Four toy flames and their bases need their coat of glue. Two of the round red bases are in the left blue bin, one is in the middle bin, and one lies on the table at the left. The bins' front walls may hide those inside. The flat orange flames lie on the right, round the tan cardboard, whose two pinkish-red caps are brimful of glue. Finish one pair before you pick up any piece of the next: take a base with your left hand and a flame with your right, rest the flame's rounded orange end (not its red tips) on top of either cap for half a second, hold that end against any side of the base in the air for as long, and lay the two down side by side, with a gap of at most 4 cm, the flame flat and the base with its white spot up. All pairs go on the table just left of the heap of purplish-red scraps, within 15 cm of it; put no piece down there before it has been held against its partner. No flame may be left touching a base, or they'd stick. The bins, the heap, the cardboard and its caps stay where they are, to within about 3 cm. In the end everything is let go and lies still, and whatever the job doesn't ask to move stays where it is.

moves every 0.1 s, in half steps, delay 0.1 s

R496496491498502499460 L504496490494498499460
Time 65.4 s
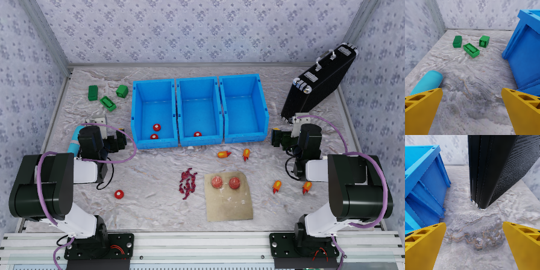C559 R577716383505547588600493498094 L415720386490557582599502511094

R493492481497504501460 L505490480488498497460
R486486458493508500474 L512478458475494494475
R483474443492516502494 L518464443466490494495
R483472429487524502500 L525464429457486490500
R486482419479532504500 L524478414448484489500
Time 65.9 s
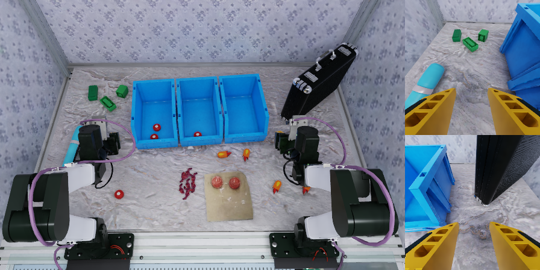C559 R572711377506548587600493497051 L418715380492566574599500511051

R501504433479530504500 L510502422453484492500
R506516424473538502500 L508514411448484494500
R506516417470542503500 L510512403446482493500
R503506434477536503500 L510498426461486495500
R506492436481540505500 L512488423462484493500
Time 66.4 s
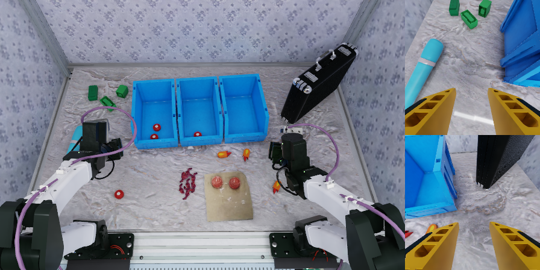C559 R566712363514561578599494486050 L423715366493585552599498517051

R507488431481546505500 L514492412456484492500
R506484445486536503500 L511490429465486495500
R506482436486540503500 L513490421463486491500
R510486426484546504500 L515492411459484491500
R508484441489538503500 L515488429467488492500
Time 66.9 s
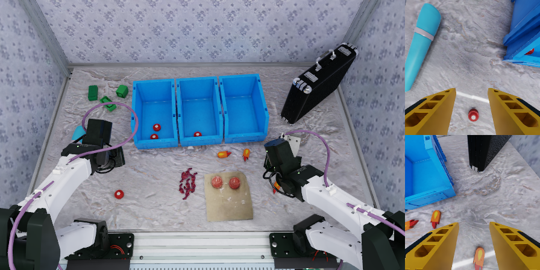C559 R562712353524571566595494471050 L425716353494595530597498524051

R509488435488540504500 L522492422463488487500
R515498429485544502500 L523500413460488485500
R510496441488536500500 L521498428466490486500
R512504446489534498500 L521506431463490487500
R518508452492532498500 L520512440463490487500
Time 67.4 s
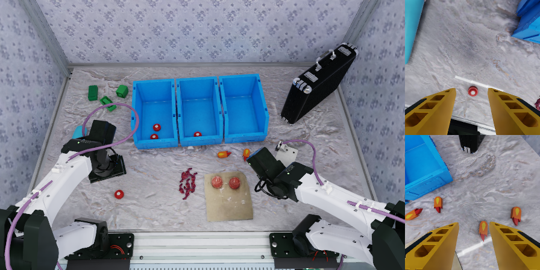C559 R559713343529578556590497456050 L428717342499599512595498530051

R514508454492528498500 L521516443462492486500
R514508466497524498500 L518518452466492486500
R515506476498520496500 L514516462471494487500
R516508482498516496500 L511514467474494489500
R518510483497514493500 L507512469477494491500
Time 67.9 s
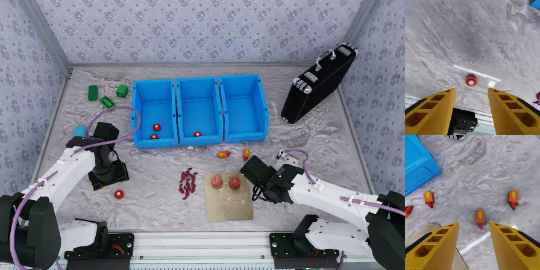C559 R558716337533580550585498447050 L431721336505600496594496533051

R518510483495510492500 L504510470479494492500
R518514483495508492500 L503512472483494494500
R518516483495506492500 L502514471483496497500
R518516483495506492500 L502516471485496498500
R514512485497504493500 L501512472486496496500
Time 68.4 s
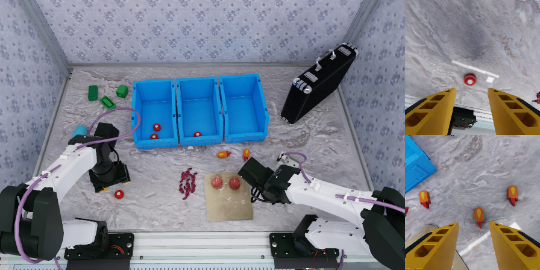C559 R558719336535581547583497444050 L431723335508599491594496535051

R511506490499504495500 L502508478488496497500
R510504492499502495500 L502504482490496496500
R511502493499502495500 L502504482492496498500
R511502493499502495500 L500502484492496498500
R511502493499502495500 L500504484491496499500
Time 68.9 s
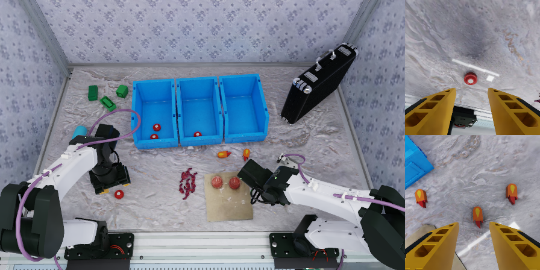C559 R558719336535581547583497444050 L432724334508599489594496535051

R511502493499502495500 L500502484491498499500
R510500495499502495500 L499502486493498500500
R510500495499502495500 L499500486493498500500
R509498496499500495500 L498500487
R509498496 L497500489
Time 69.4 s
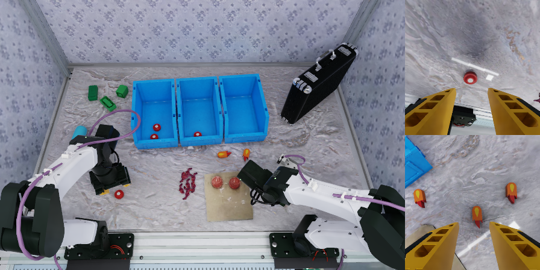C559 R558720335535581546582497443050 L432724333509599487593496536051

R508498498 L498500492
R507498500 L499500495
R504498500
R504498500
hold
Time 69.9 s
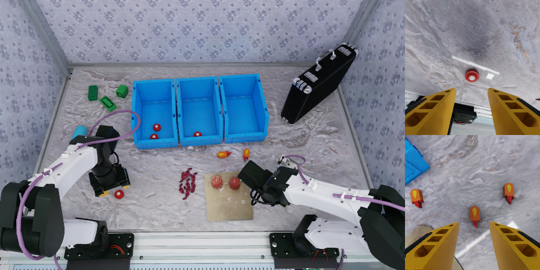C559 R559719335537581546582495443050 L432724332509599485593497537051

hold
hold
hold
R502514504 L499516502
R506526506 L499528502
R502526508 L500528504
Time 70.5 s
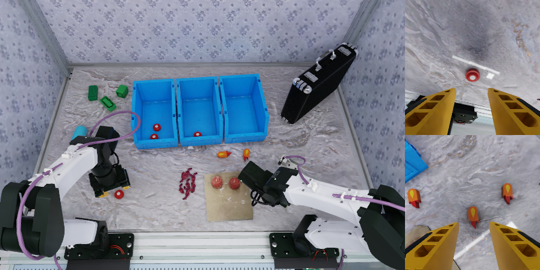C559 R561721334539580545582492443050 L431726330509598483593498537051

R492526514504496505500 L501528517507500500500
R484524518506494506500 L503524525513500498500
R485526517506494506500 L503526525511500497500
R485522517506494506500 L502522524510500499500
R484520518505496508500 L503520525510500499500
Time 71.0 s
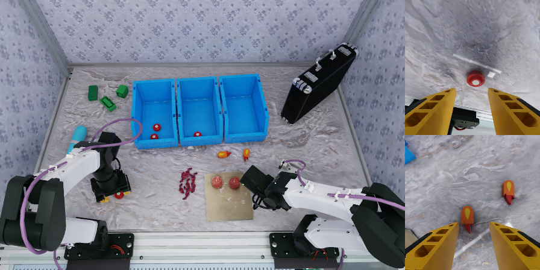C559 R562726333539580545583491445050 L431731329509598481593499537051

R484512518505496508500 L504514524510502499500
R485514517505496508500 L503516523510502499500
R484516514505496508500 L503516523510502499500
R485516512505496508500 L502516520510502499500
R484510514505498508500 L502510520510502499500
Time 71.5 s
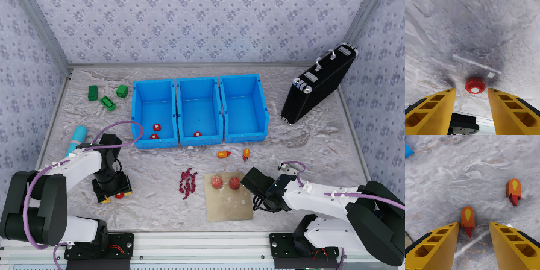C559 R562729333538580546584491447050 L431734329509598482593499537051

R483506516505498508500 L503506523510502499500
R484504514505500508500 L503502523508502498500
R485504512503500507500 L502502520508502498500
R487502511503500507500 L502502520508502498500
R487502511503500507500 L502502520508502498500
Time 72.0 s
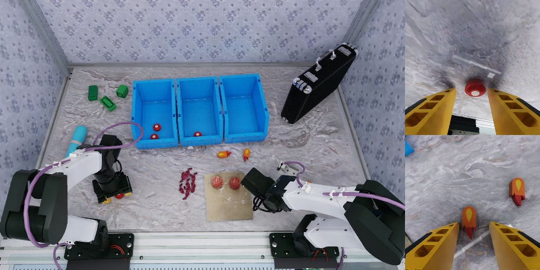C559 R562729334537580547585492448050 L431735330509598483593498537051

R489502510 L502502515507502500500
R491502506 L503500511
R493502503 L501500505
R496502500
hold
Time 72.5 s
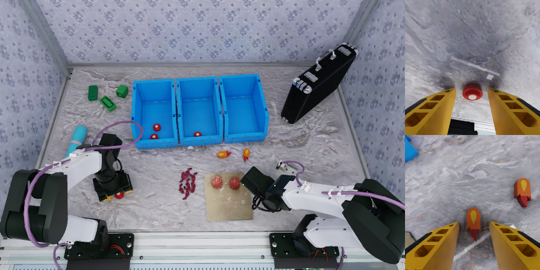C559 R561730335535580549585495447050 L431735332509599486593497537051

hold
hold
R499502497497500501460 L500500500500500500460
R499500497498500499460 L500500500500500500460
R498500499498500499468 L500500500500500500469
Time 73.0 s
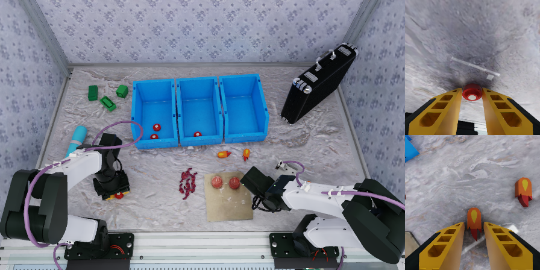C559 R561730335535580549585495447021 L431735332509599486593497537029

R500500500498500499479 L500500500500500500472
R500500500498500499479 L500500500500500500472
R500500500498500499479 L500500500500500500472
hold
hold
R499480497 L500486500
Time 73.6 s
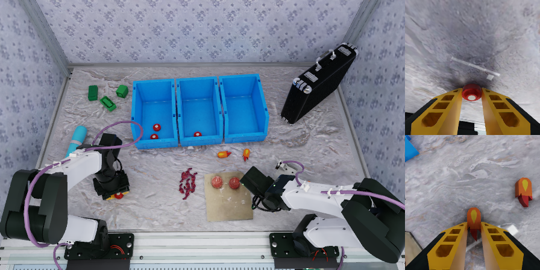C559 R561730335535580548585495447021 L431735332509599486593497537029

R499458497 L500474500
R489426498497498501490 L501448503500494500490
R478398501500496504490 L503422507500488500490
R459406498495490504490 L509412515498476499490
R446428488487484502490 L517420515494464499490
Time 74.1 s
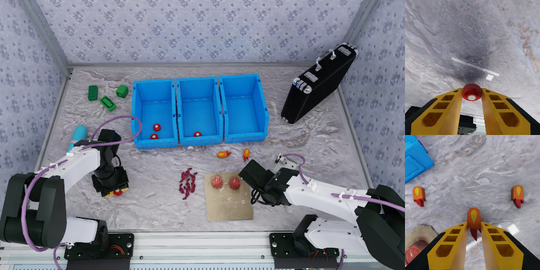C559 R556717338531581550586498450021 L432727335510599489592495539029

R459458482484488500490 L515444502489466498490
R451480484481486500490 L523460505489464498490
R438490486480484502490 L528472512488460497490
R423490488480480506490 L533476523488458497490
R411488492480478509490 L538480537490456496490
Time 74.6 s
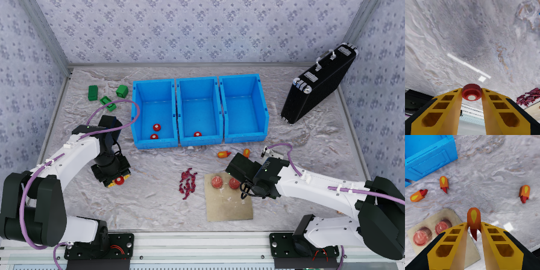C559 R543713337525586544592494461021 L435720341513599489582496557029

R411488492479476511490 L542486542492456498490
R411490492479472508490 L544488543493456496490
R411490492478472505490 L543490545495454497490
R407490490480474506490 L542490549496454495490
R410490490481476505490 L543492552498454496490
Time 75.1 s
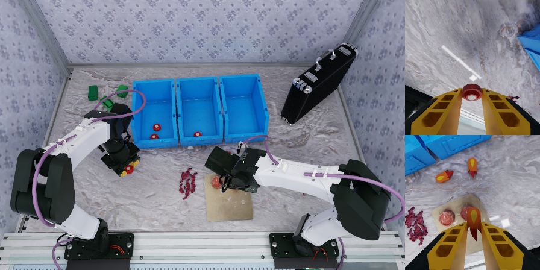C559 R526713338514592536597495475021 L442720350516598489567498575029

R413502489482478503490 L545492553498452496490
R420512489485480502490 L543492552499450495490
R442512488488486500490 L535492542500460496490
R460522489492490502490 L528492531500468496490
R466526494496494502490 L523492524500474496490
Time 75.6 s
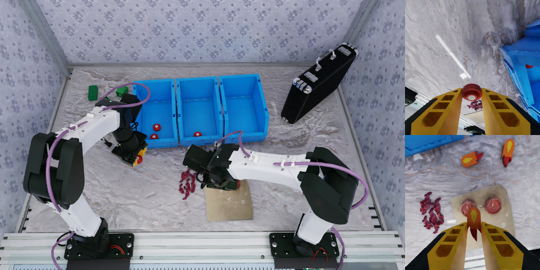C559 R513716337511595528599493485021 L448720358519598491547498588029

R471528498500496504490 L521492522500480496490
R472528499501496505490 L519492519502486497490
R477524500502498508490 L515494514501490498490
R484516500501498505490 L513494510501494498490
R494518494 L513492510
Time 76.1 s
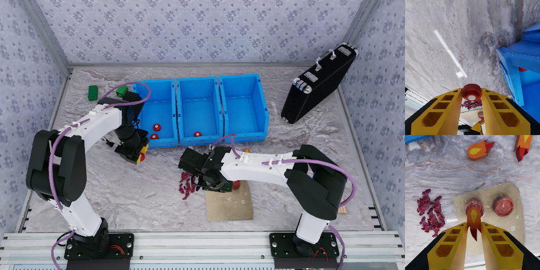C559 R510721337511596528599493487021 L449720360520598492541499591029

R499518490 L511492509
R503520488 L511492509
R502516489 L509494505
R503510488 L506498501
R509510482
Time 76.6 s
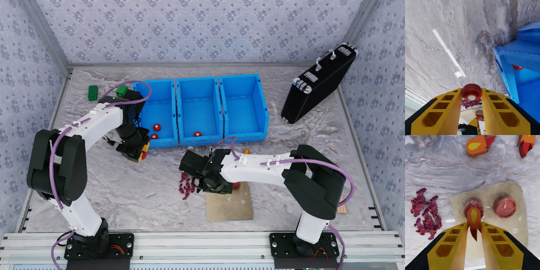C559 R511723337511595528599493487021 L450719362521598494540497592029

R510510483
R508508484
R508508484
R508508484
R508508484
R508508484
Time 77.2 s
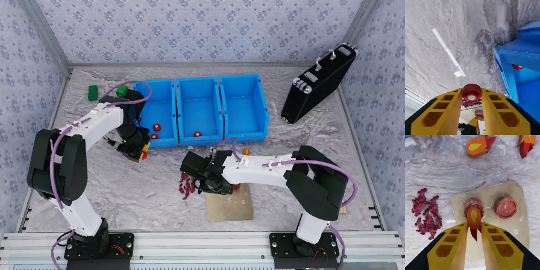C559 R511723336509595530599495487021 L450719362521597494539497592029

R508508484
R508508486
R508506486
R508506486494500499490
R508506486494500499490
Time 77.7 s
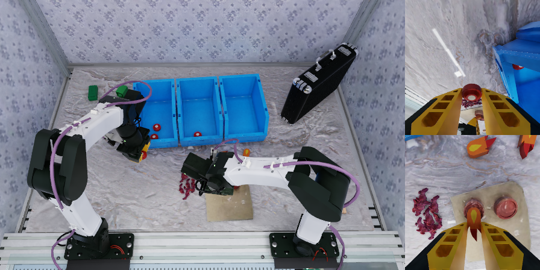C559 R511723336508595531599496487021 L450719362521597494539497592029

R508506486494500499490
R507506488493500496490
R507506488493500496490
R507506488493500496490
R507506488493500496490
R507506488493500496490
R507506488493500496490
R507506488493500496490
R506498490495498497490 L501502498498498496490
R506488490495496497490 L507506497495498492490
R502468492499484497490 L510510495493494484490
R500448493505470496490 L513516494491490476490
